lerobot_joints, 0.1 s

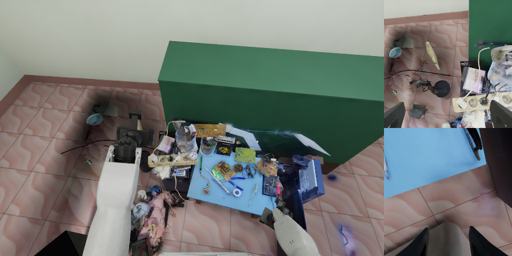R joints 13 -12 4 68 -56 -39 -34, 317 -317 92, 9 -5 -99, -55 -84 0, 43. L joints -5 10 0 -107 -1 51 2, 591 282 502, 78 7 -62, -3 -99 -16, 89. Torso joints -393. Base. Camera 158 59 1149, 57 1 -82, 0 -100 -1
{"right_j1.pos": 13.2, "right_j2.pos": -12.2, "right_j3.pos": 4.4, "right_j4.pos": 68.4, "right_j5.pos": -56.5, "right_j6.pos": -38.7, "right_j7.pos": -33.9, "right_grip.pos": 48, "left_j1.pos": -5.2, "left_j2.pos": 9.8, "left_j3.pos": -0.1, "left_j4.pos": -107.3, "left_j5.pos": -0.7, "left_j6.pos": 51.1, "left_j7.pos": 1.5, "left_grip.pos": 99, "t1.pos": -392.7, "forward.pos": 0.0, "left.pos": 0.0, "turn_left.pos": 0.0}

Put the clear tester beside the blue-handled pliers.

{"right_j1.pos": 13.2, "right_j2.pos": -12.2, "right_j3.pos": 4.4, "right_j4.pos": 68.4, "right_j5.pos": -56.5, "right_j6.pos": -38.7, "right_j7.pos": -33.9, "right_grip.pos": 48, "left_j1.pos": -5.2, "left_j2.pos": 9.8, "left_j3.pos": -0.1, "left_j4.pos": -107.3, "left_j5.pos": -0.7, "left_j6.pos": 51.1, "left_j7.pos": 1.5, "left_grip.pos": 99, "t1.pos": -392.7, "forward.pos": 10.0, "left.pos": 1.7, "turn_left.pos": 0.2}
